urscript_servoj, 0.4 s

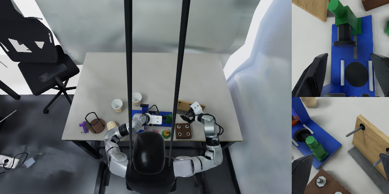R joints -27 -61 -9 -10 34 60 50, 328 -211 149, 61 55 -58, 66 -75 -2, 82. L joints -58 32 -47 -17 2 50 -50, 306 -43 95, 35 -61 -71, -88 4 -47, 57. Camera -117 3 1061, 51 3 -86, 3 -100 -2
servoj([-0.4721, -1.0690, -0.1655, -0.1684, 0.5933, 1.0462, 0.8739]) # right
rq_move(0) # right
servoj([-1.0067, 0.5644, -0.8256, -0.3001, 0.0374, 0.8806, -0.8768]) # left
rq_move(77) # left

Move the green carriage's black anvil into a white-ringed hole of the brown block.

servoj([-1.0332, 0.5468, -0.8466, -0.2787, 0.0584, 0.8924, -0.8704]) # left
